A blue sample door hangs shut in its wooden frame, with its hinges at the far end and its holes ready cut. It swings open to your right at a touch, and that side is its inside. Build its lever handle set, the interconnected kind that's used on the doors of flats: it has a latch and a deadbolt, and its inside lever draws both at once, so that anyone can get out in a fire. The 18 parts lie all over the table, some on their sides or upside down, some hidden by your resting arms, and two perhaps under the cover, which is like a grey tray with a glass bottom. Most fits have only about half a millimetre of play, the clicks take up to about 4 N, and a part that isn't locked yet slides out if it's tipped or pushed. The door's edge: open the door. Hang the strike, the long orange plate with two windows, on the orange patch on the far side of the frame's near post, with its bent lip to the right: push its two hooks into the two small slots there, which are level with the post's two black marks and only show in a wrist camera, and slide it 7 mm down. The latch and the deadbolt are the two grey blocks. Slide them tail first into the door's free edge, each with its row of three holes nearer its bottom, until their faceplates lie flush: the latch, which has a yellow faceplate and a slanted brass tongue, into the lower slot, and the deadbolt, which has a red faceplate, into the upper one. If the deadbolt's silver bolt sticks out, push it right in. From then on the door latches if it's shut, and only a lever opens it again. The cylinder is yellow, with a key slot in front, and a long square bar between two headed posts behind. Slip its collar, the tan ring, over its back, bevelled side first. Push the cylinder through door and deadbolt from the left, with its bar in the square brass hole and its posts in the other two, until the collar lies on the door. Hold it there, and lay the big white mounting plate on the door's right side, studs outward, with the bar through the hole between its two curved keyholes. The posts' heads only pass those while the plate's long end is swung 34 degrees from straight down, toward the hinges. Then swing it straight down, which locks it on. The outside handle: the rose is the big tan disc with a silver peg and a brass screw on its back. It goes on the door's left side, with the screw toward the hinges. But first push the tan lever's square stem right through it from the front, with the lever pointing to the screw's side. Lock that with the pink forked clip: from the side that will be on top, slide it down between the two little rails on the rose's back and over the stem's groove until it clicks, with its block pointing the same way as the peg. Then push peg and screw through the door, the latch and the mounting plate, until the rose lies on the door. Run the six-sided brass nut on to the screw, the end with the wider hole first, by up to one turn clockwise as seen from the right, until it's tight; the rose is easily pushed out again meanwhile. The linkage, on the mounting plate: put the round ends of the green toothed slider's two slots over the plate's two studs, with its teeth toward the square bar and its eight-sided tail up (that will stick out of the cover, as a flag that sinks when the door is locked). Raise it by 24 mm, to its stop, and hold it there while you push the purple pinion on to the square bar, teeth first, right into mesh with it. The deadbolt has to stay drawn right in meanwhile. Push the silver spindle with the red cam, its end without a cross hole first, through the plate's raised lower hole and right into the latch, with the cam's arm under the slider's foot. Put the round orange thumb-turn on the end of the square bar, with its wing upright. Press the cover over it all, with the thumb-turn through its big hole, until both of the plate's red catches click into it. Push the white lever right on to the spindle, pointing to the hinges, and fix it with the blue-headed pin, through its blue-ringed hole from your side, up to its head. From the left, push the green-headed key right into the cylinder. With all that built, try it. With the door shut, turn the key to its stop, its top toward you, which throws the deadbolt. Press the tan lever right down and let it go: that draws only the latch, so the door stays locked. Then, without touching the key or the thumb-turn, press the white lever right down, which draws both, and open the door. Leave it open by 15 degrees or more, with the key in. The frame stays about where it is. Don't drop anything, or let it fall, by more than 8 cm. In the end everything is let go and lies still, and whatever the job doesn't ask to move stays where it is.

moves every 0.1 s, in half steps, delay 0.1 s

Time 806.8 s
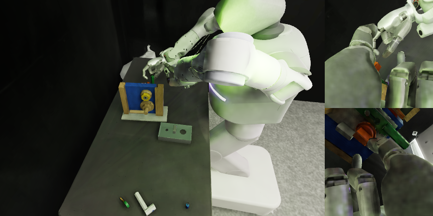C546 R481662465482540410597493478024e572612542 L505638453471499596523597508057e539562349

L499478489497512510500
L497476489497514512500
L497474489497514512500
L498484493498508506500
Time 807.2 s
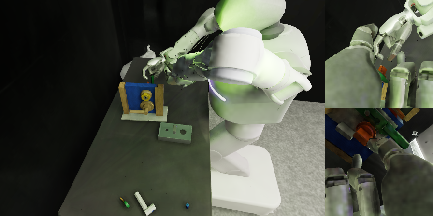C546 R481662465482540410597493478024e572612542 L505634451480500598516599504057e542559347

L496484491498508508500
L497480487497514512500
L495474486496516514500
L497482489497512510500
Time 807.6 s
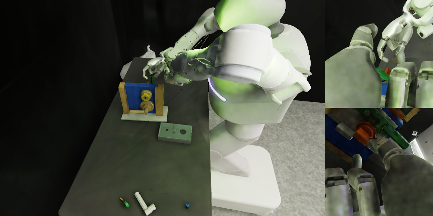C546 R481662465482540410597493478024e572612542 L504630449489501599509600500057e544556345

L495482488497514510500e510496486
L496480484494518513500
L494478484494518515500
L492478483494520515500
